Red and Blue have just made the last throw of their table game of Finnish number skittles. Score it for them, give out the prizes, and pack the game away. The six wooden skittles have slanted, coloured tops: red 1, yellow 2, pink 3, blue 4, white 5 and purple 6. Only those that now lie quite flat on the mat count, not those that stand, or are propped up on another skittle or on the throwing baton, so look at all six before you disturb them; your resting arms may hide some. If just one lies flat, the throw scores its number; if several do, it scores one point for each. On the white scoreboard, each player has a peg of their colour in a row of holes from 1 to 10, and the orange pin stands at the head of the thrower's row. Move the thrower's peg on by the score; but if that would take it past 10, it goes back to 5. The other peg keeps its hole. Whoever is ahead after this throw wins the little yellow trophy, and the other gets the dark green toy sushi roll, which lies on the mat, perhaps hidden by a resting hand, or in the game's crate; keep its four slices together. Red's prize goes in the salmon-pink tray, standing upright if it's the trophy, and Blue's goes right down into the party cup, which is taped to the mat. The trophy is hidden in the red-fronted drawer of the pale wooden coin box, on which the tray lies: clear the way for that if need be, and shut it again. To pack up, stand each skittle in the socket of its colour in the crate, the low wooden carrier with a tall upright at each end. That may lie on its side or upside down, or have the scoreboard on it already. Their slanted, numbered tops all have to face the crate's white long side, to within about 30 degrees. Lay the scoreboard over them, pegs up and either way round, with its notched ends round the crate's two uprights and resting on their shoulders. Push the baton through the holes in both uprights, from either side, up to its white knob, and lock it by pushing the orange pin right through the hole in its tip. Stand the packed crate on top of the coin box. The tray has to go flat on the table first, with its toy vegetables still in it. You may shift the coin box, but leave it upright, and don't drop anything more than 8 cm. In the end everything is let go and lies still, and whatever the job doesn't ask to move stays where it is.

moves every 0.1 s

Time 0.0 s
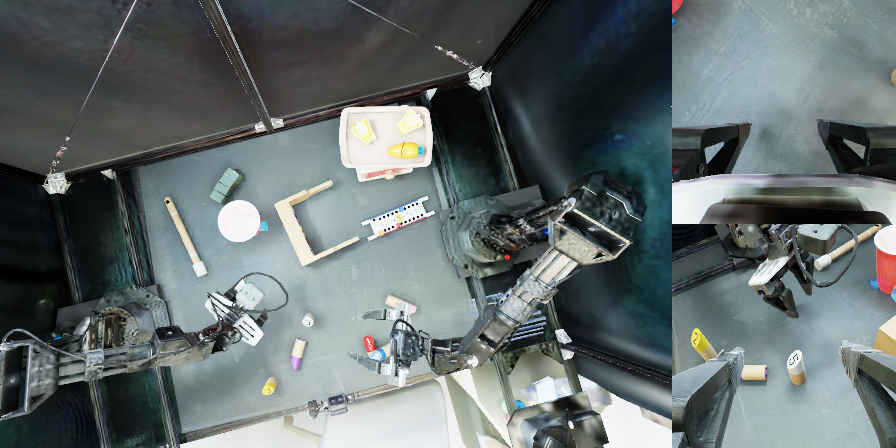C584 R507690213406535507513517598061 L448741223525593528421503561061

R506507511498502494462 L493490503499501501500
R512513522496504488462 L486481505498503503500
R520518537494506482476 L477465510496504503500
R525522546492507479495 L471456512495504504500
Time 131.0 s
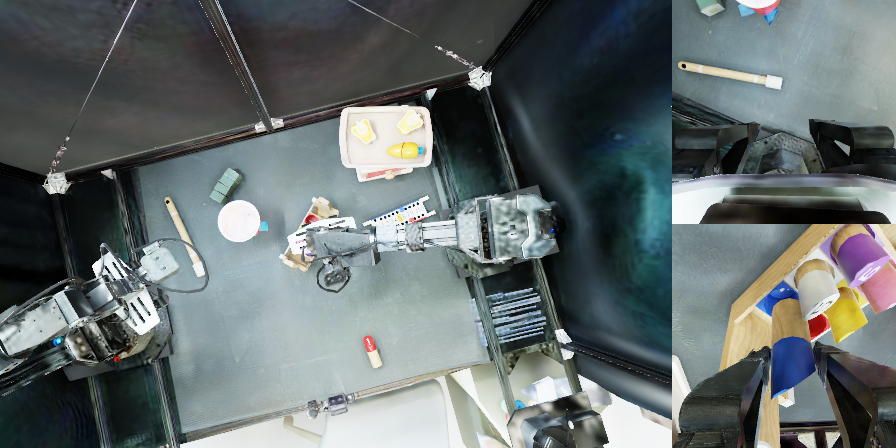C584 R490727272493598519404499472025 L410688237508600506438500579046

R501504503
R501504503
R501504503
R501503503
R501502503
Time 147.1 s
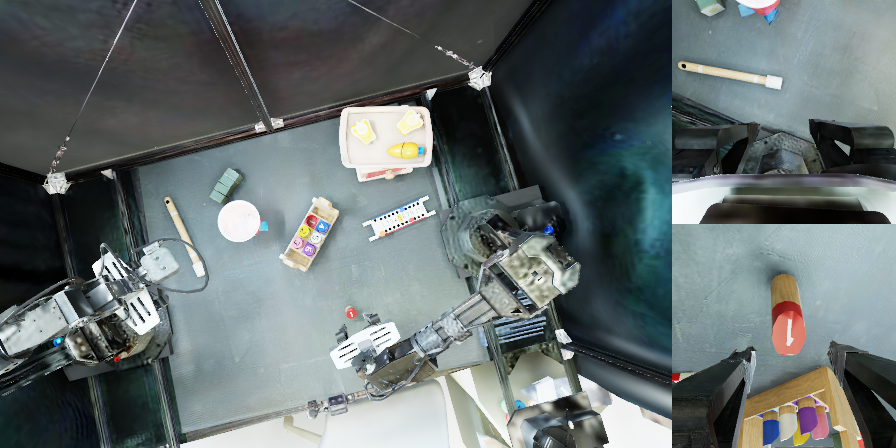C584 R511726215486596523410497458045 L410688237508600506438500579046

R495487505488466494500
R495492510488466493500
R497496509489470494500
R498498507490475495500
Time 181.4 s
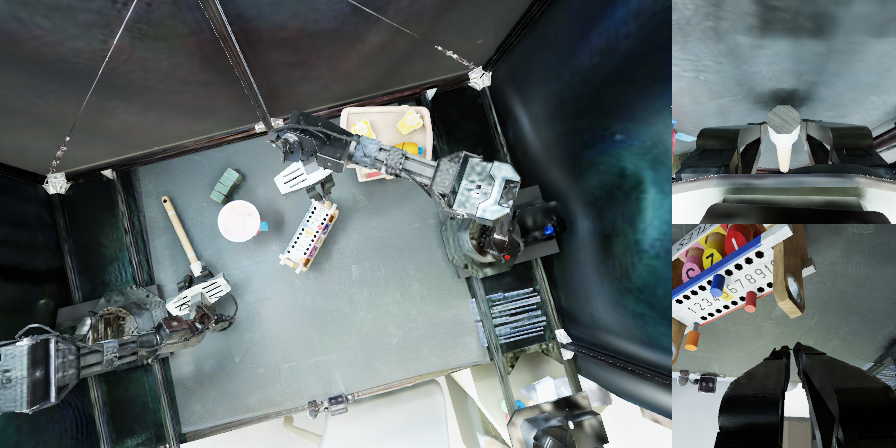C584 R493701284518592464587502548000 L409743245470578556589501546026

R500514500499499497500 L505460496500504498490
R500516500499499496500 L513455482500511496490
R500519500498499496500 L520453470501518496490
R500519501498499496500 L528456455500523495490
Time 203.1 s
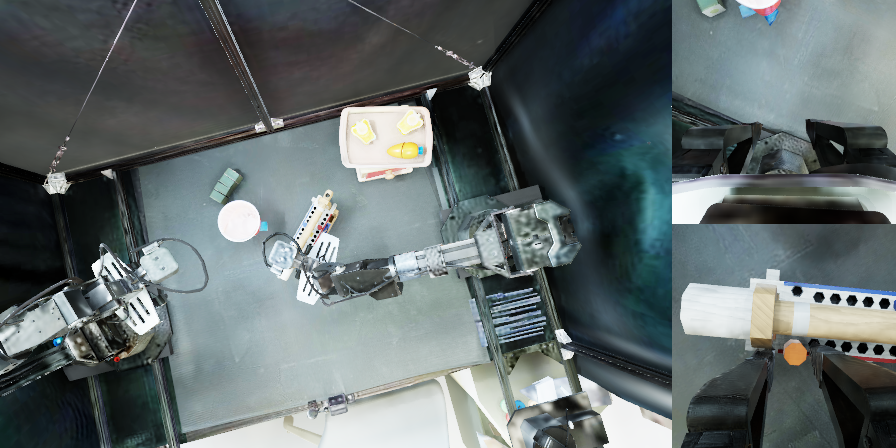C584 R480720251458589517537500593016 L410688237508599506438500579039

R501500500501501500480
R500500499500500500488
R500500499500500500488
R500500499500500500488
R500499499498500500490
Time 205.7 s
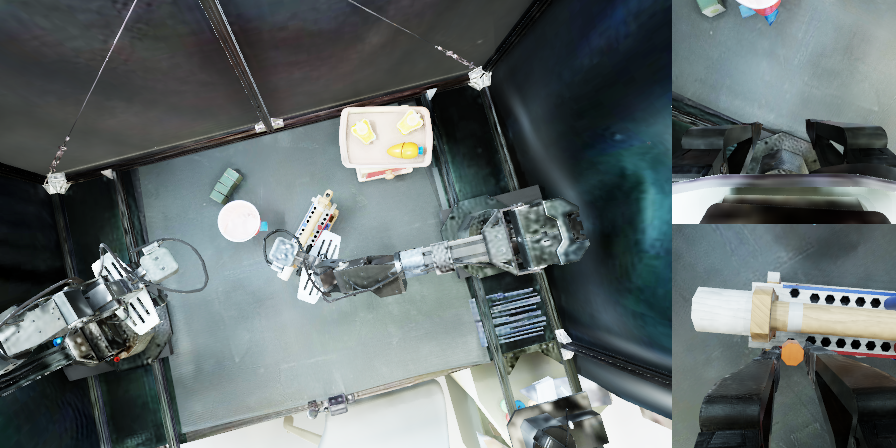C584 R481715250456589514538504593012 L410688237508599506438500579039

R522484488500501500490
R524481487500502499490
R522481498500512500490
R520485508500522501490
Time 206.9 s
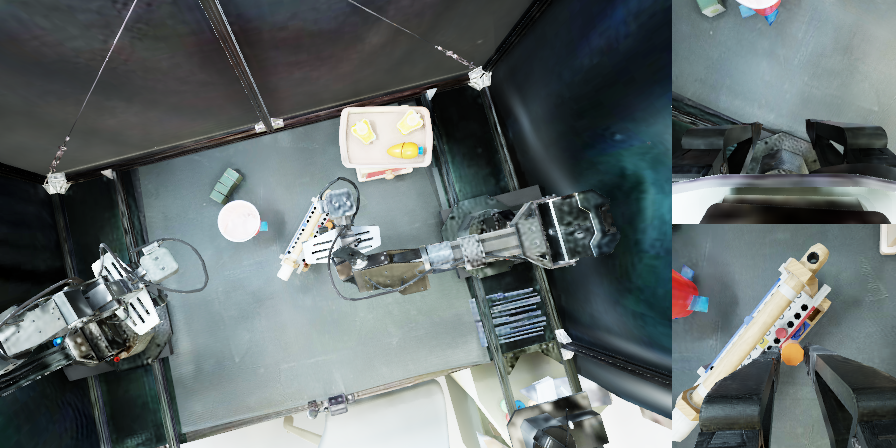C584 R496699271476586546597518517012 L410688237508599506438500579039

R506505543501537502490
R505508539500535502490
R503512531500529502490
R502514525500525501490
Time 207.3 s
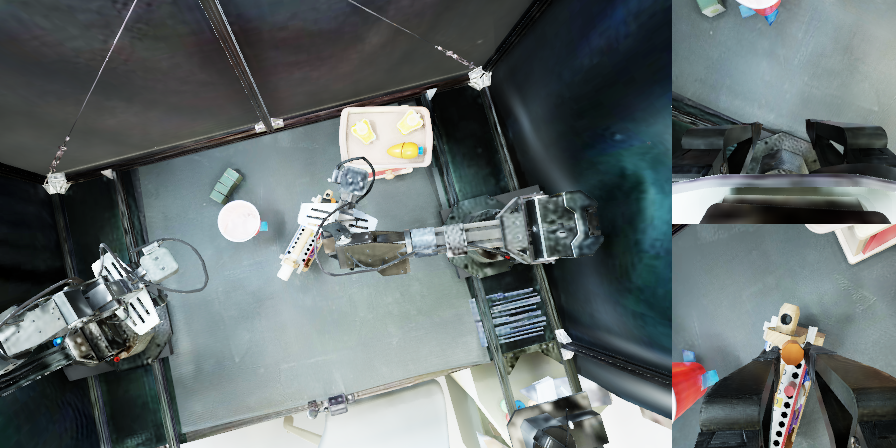C584 R497700283491586551595523478012 L410688237508599506438500579039

R501515516501519499490
R501514510501514499490
R501511505501507498490
R501508503501503498490
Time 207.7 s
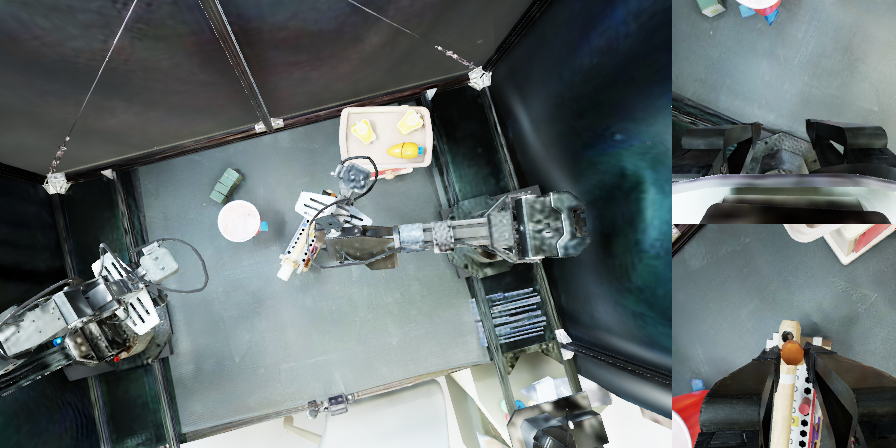C584 R497702286497586551590524465012 L410688237508599506438500579039

R501507503
R501506503
R501506503
R501506503
R501505503
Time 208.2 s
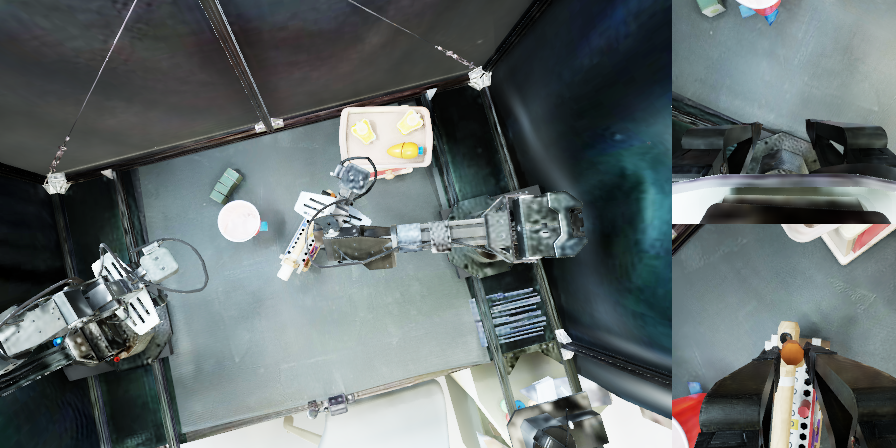C584 R497703286499586552590523464012 L410688237508599506438500579039

R501502502
hold
hold
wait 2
R499501501499500497490
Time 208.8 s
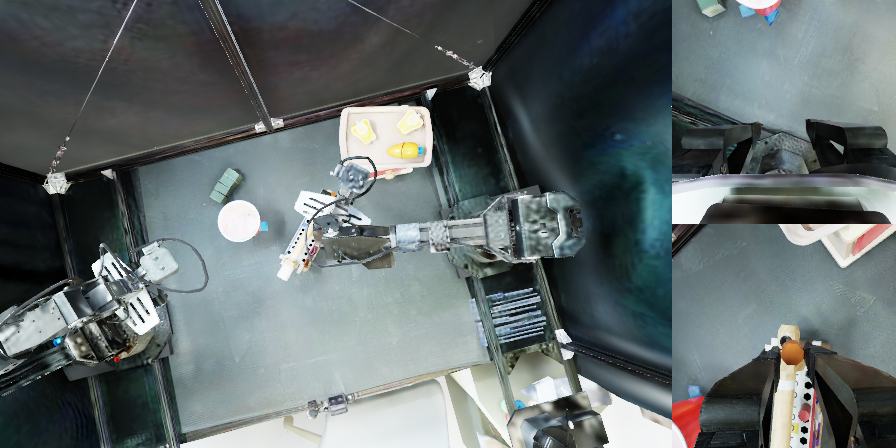C584 R497703287500585552590523464012 L410688237508599506438500579039

R498502501498501495490
R496503501497500491490
R494503502496500489490
R496503501497500492490
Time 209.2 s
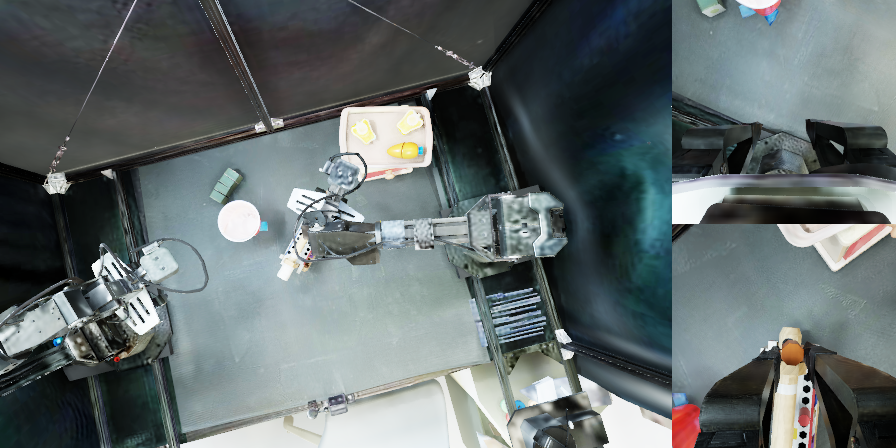C584 R496704288509586550592513462012 L410688237508599506438500579039

R498501500498500496490
R499500498
R499499498
R499499498
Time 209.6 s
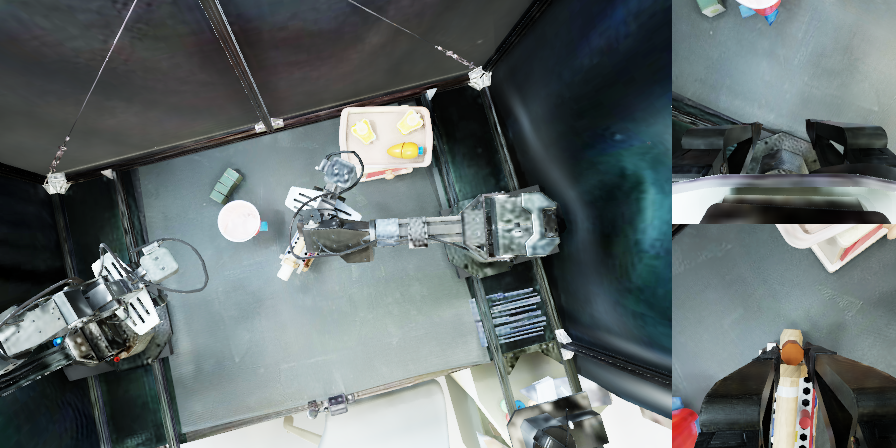C584 R495705288511586549592510462012 L410688237508599506438500579039

R499499498
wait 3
R501500498
R502501498
R501502499
R501503499
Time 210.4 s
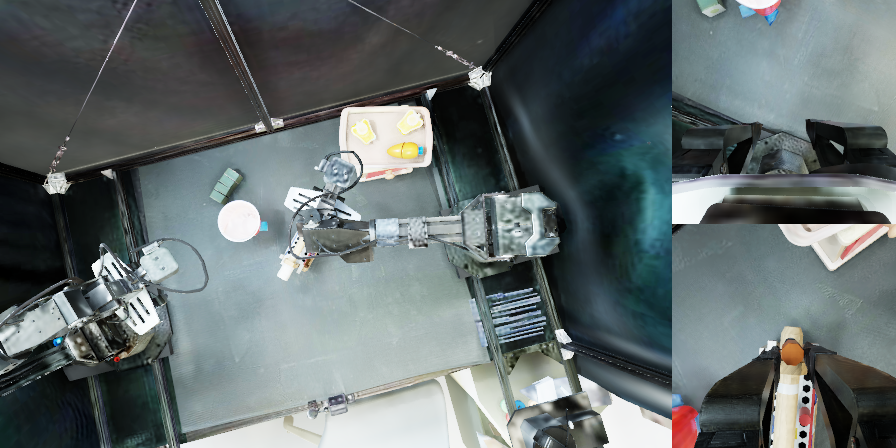C584 R495704288510587549592510462012 L410688237508599506438500579039

R501505500
R501506500
R501509500500501498490
R501511501
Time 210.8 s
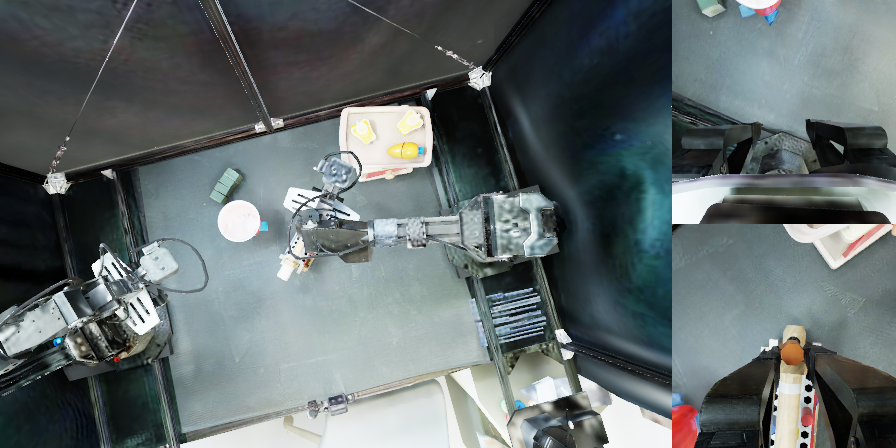C584 R494706288511587549592510463012 L410688237508599506438500579039

R501511500
R500510501
R500510501501501499490
R501511501
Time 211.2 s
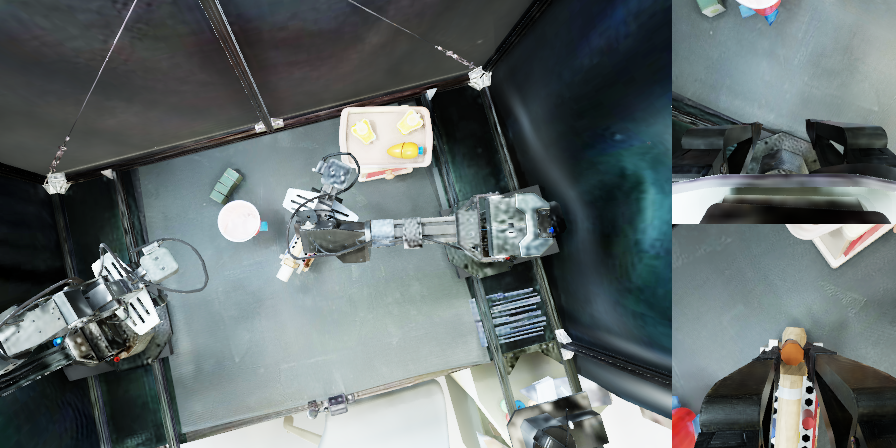C584 R494707288511586549592510462012 L410688237508599506438500579039

R500500500500500500490
hold
R500499500
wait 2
R498502500
R498505500
R498505500
R498508501
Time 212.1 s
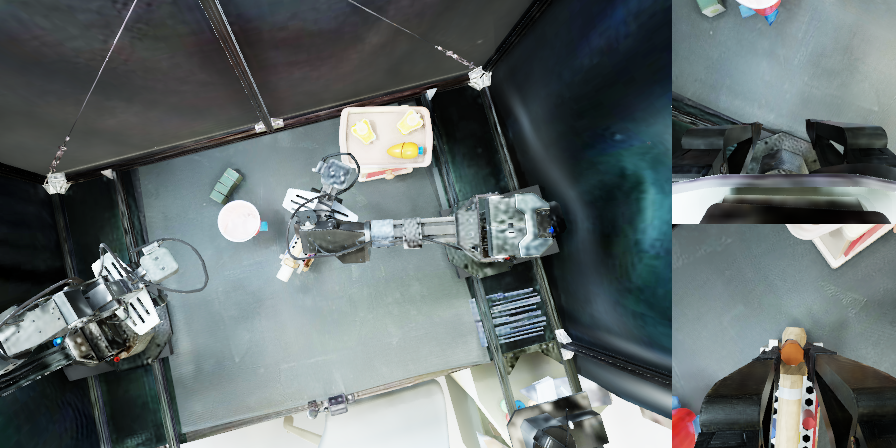C584 R494707288511586549592510462012 L410688237508599506438500579039

R497511501
R500500500
R500500500
hold
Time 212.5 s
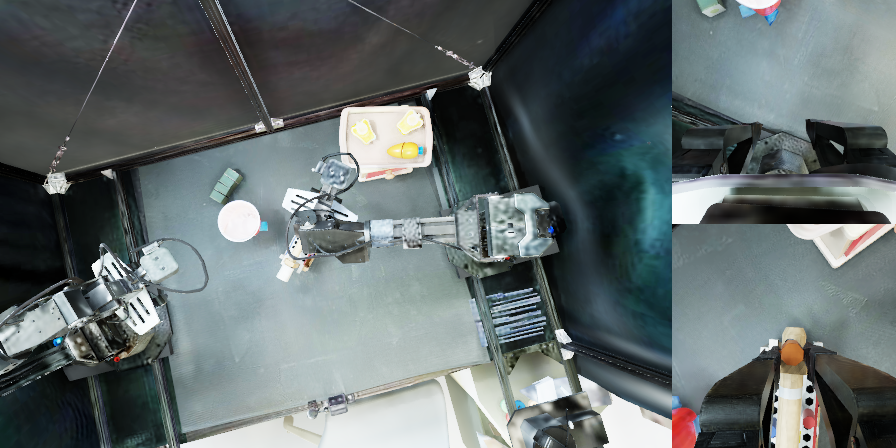C584 R494707288511586549592510462012 L410688237508599506438500579039

hold
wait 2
R501494500
R502487499
R504489499
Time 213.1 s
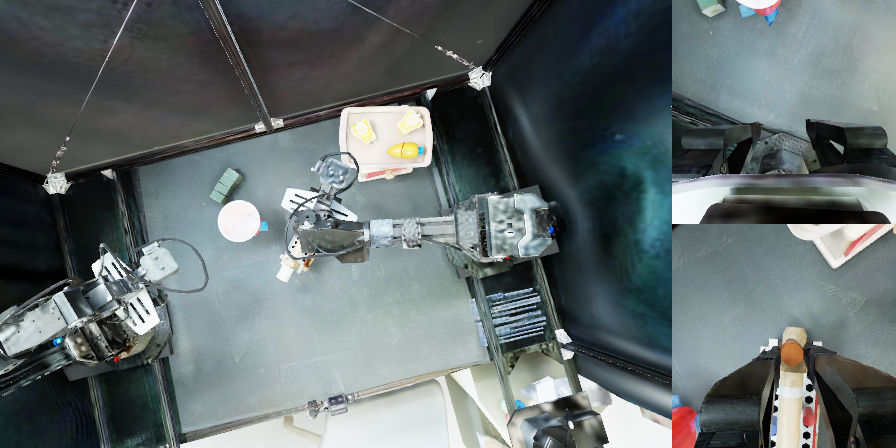C584 R494706288512586549592509462012 L410688237508599506438500579039

R506491499
R505494499
R505494499
R505496499
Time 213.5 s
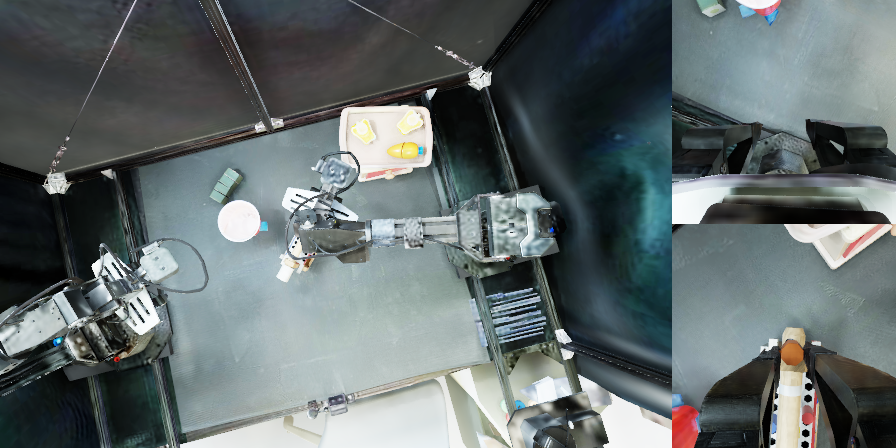C584 R494705288511587549592509462012 L410688237508599506438500579039

R505496499
R505497499
R505497499
R503498499
R502498500
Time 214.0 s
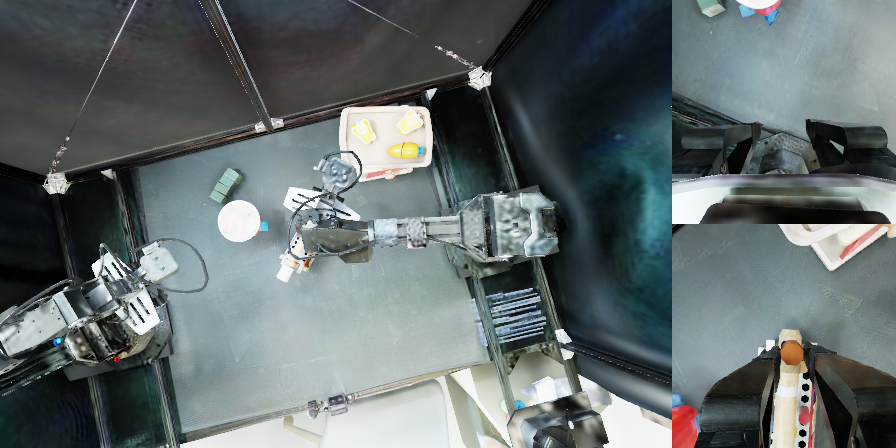C584 R495704288511587549592510462012 L410688237508599506438500579039

hold
hold
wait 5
R500501500502500504490
R500501498503499508490
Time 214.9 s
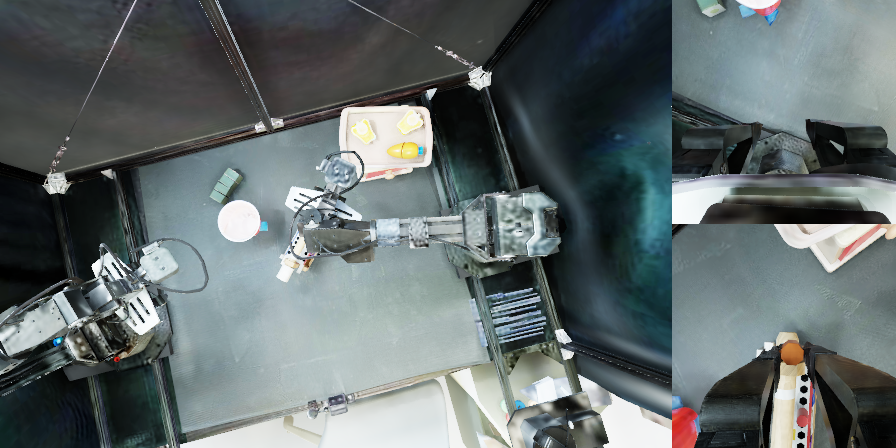C584 R496704288510586550592512462012 L410688237508599506438500579039

R500501497506499513490
R500501495507498517490
R500501496505498512490
R499501498503498506490
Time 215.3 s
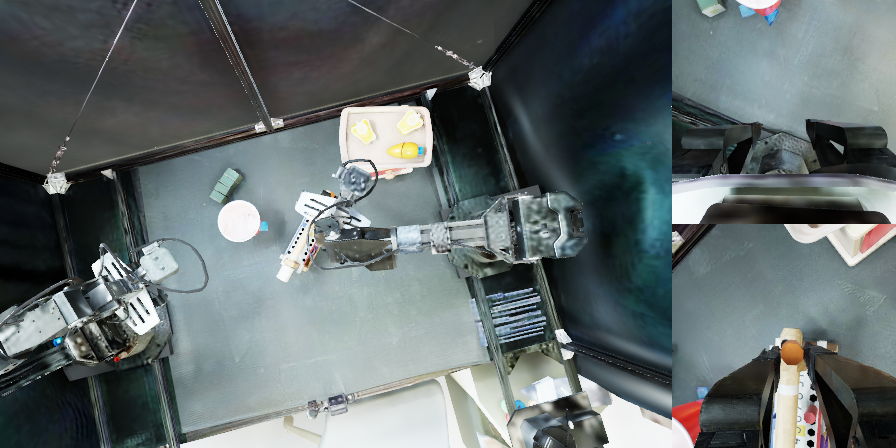C584 R496704287496584555589528463012 L410688237508599506438500579039

hold
R498501499
R499501499
R498501498
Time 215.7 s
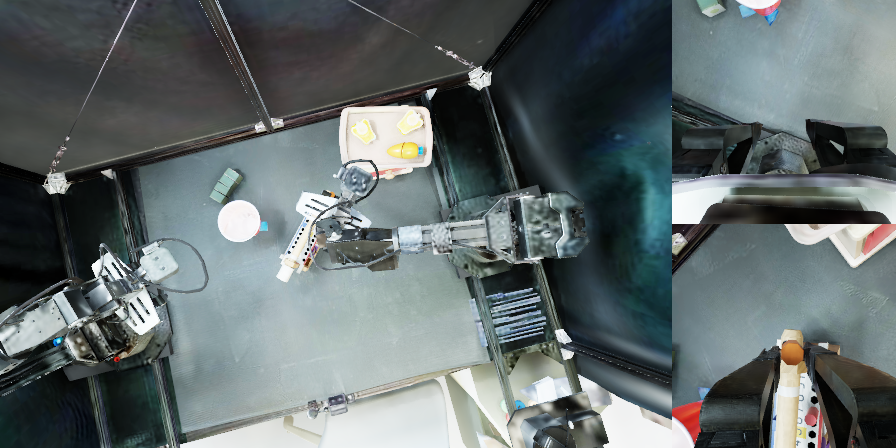C584 R496705287495583555588529464012 L410688237508599506438500579039

R499501499
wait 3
R499502499
R499503499
R499504499
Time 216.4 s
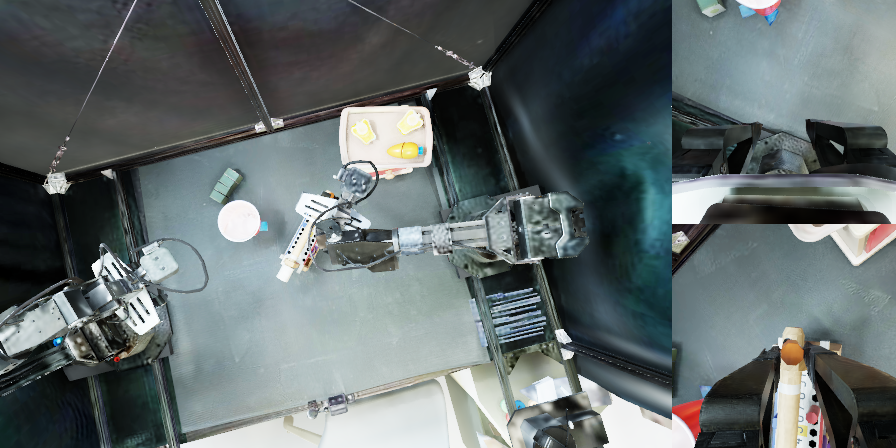C584 R496705287494583555588530464012 L410688237508599506438500579039

R499506500500500498490
R499506500
R499507501
R498508501
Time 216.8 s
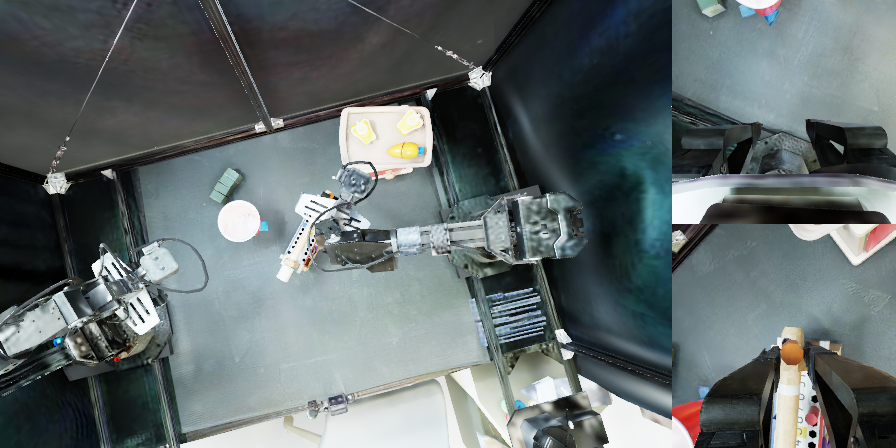C584 R496705287495583556589530464012 L410688237508599506438500579039

R498510501500501498490
R500500500500500500490
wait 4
R501499499
R503496499
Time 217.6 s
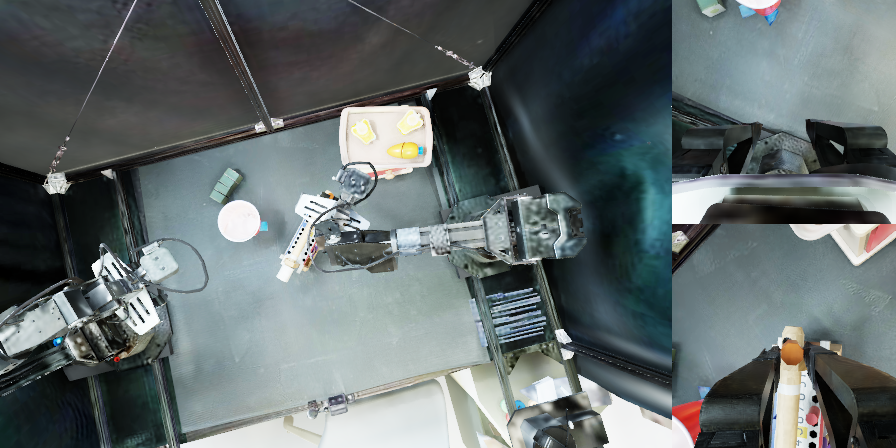C584 R496705287495583556589530464012 L410688237508599506438500579039

R503496499
R502497500
R501497500
R501498500
R501498500
R501498500
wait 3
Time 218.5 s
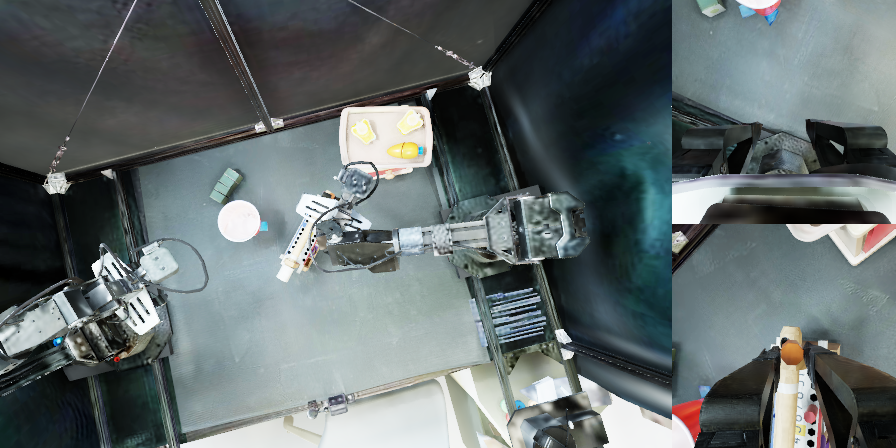C584 R496705287495583556588530464012 L410688237508599506438500579039

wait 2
R500501500
R500503500
R499504500
R498504500501501499490
R498505500
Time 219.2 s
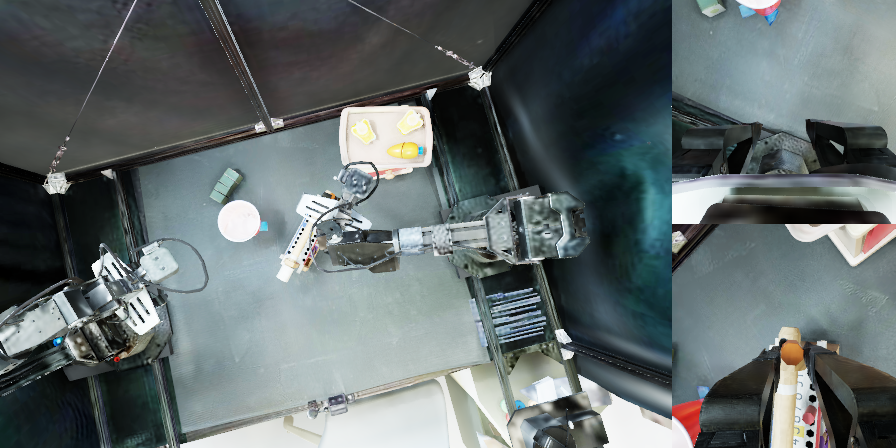C584 R496705287495583556589529464012 L410688237508599506438500579039

R498506501
R496507501
R496510501
R496510501500501499490
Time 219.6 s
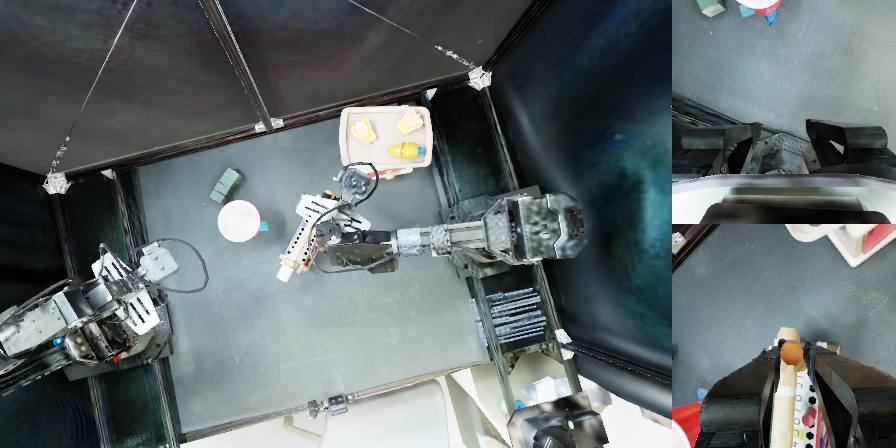C584 R496706287495582556589530464012 L410688237508599506438500579039

R500500500500500500490
hold
hold
hold
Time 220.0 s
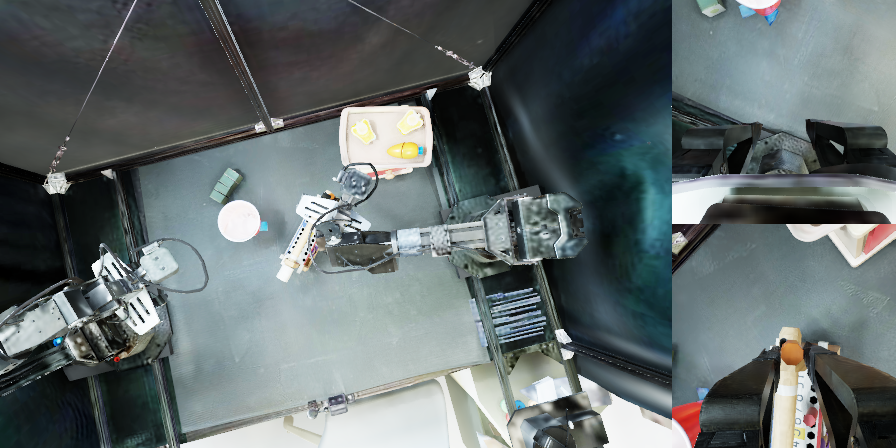C584 R496705287495582557589530465012 L410688237508599506438500579039

hold
R500499501
R500496502
R500496502
R500496501
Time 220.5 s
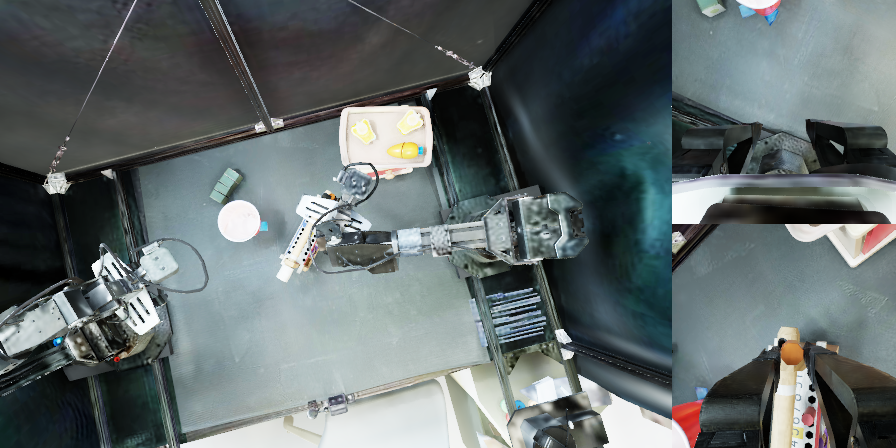C584 R496705286495583556589529465012 L410688237508599506438500579039

R499496502
R499497502
R499497502
R499497502
R499497502
R499498501
R499498500
hold
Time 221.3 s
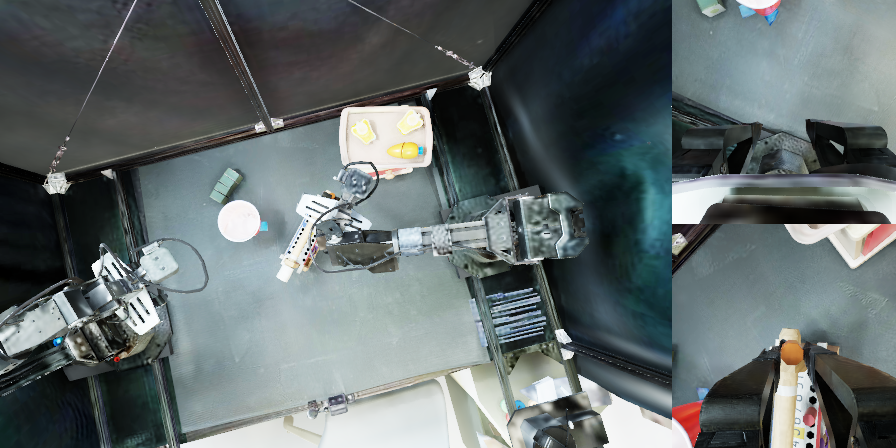C584 R496705287495583556589530465012 L410688237508599506438500579039

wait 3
R500500500
R499500501
R499502501
R499502501
R499504501
R499505501
R499506502501501499490
R499508502
